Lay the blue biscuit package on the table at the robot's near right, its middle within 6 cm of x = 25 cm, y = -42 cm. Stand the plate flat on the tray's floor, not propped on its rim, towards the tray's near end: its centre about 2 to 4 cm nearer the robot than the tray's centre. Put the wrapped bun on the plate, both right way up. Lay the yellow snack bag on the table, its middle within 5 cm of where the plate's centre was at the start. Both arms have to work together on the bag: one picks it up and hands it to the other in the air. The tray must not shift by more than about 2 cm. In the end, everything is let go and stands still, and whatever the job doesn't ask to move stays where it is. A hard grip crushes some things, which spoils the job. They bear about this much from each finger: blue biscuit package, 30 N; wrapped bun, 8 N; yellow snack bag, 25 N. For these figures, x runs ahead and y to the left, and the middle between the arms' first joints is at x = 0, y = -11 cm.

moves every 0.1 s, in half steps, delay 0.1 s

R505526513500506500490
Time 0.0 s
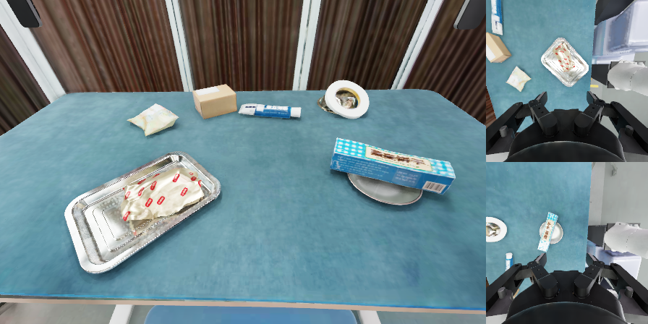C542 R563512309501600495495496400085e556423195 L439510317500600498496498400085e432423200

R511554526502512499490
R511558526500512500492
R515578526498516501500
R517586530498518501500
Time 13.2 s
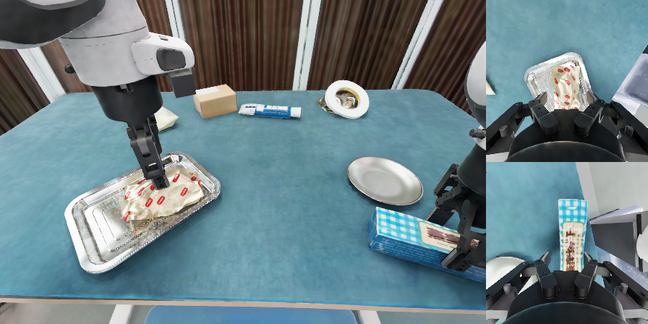C542 R575577292496599490464489407068e563417244 L465562320500600500538500408085e441417243

R498500496
R498500496
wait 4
R499470498 L497520499500502500500
R500440500 L496540500500506500500
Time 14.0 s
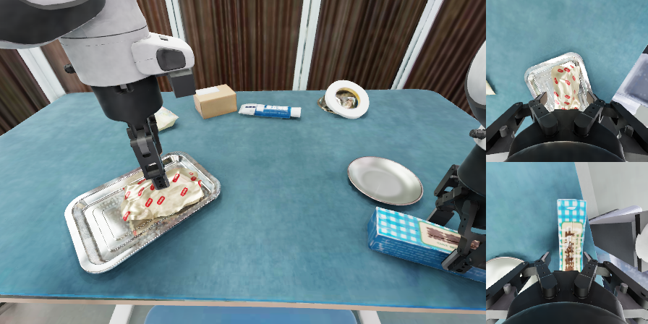C542 R575577292496599489464489407068e562417242 L465562320500600500538500408085e441417244

R501436502 L496544500
R510422520504506498500 L499552498
R521416530503512501500 L501554497
R522430528501512502500 L504546498
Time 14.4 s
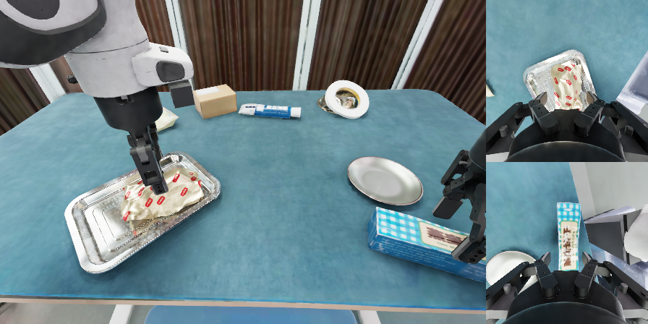C542 R574569292494599488464486408068e560416231 L464566320499600501536501407085e441417248

R536448546496524506500 L504546498
R545466562491532510500 L504546500
R543484558489530509500 L504540500
R552498569487534510460 L504542500
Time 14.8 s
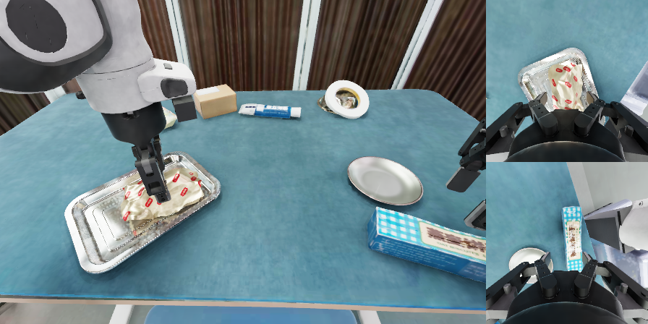C542 R577559298489599489457485411068e560416225 L464570320499600501535501406085e441418253

R555512577483538511460 L503544503
R548520564482532509460 L502538504
R544526555481534512469 L502544504
R539530547479540513477 L502548506
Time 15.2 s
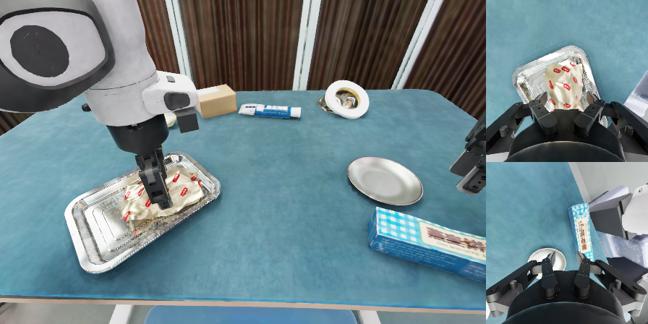C542 R582557307480597487445478419043e563416234 L464574319499600501535501406085e440420258

R537532543478546515486 L504540505
R540532544476548516495 L508534503
R541534546477548518500 L510524504497500499495
R542536545477548518500 L510518504497500499495
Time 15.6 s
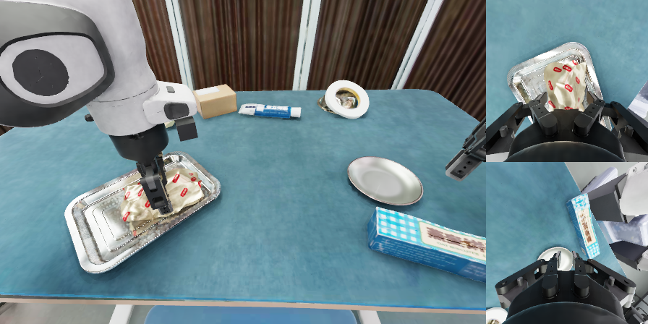C542 R584558313467593485433466434024e566418245 L463577319500600501536501407084e440421263

R542540545476548516500 L510516504
R542542545476548516500 L510516502
R542544543475548517500 L507516501
R542546543475548519500 L507514501
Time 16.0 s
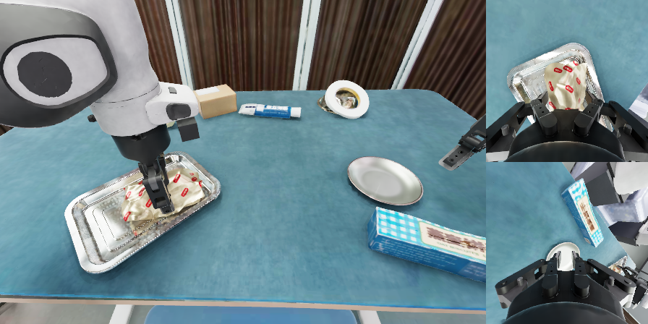C542 R587560319454588487425454453024e570421255 L464578320500600501536501407080e440421264

R541546542476546516500 L506512500
R541544537477542514500 L504510500
R536542530479536513500 L504508500
R530536520483524507500 L504508500
